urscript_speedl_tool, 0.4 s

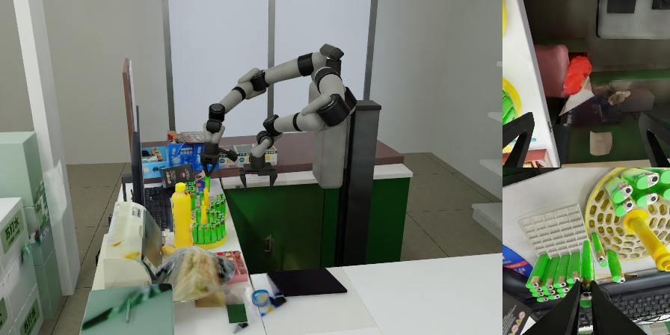R -172 672 1770, -13 99 1, -8 0 -100, 9. L 27 676 1623, 3 100 -1, 99 -3 12, 89. Camera 830, 0 34 94, 100 0 0

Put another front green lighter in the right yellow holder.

speedl(in_tool([0.002, 0.008, 0.050, -0.02, 0.02, -0.18]), a=5) # right
rq_move(249) # right
speedl(in_tool([0.000, 0.000, 0.000, 0.00, 0.00, 0.00]), a=5) # left
rq_move(2) # left
